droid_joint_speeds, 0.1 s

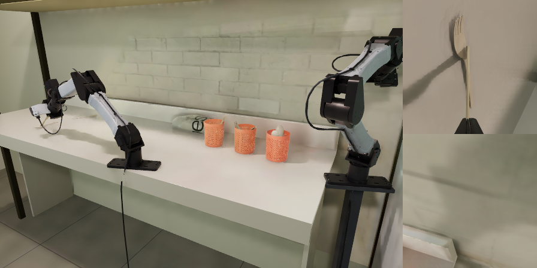R joints -42 40 66 -66 -35 -25, 193 -447 306, 85 -1 -53, -2 -100 -1, 98. L joints 61 146 122 -11 1 -90, 333 1001 87, 41 72 -56, 27 49 83, 1. Camera -943 -29 478, 93 16 -33, 17 -99 -1

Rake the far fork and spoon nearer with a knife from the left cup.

[0.00, 0.00, 0.00, 0.00, 0.00, 0.00, 0.00, -0.01, -0.31, -0.13, -0.56, -0.03, 0.00, 1.00]
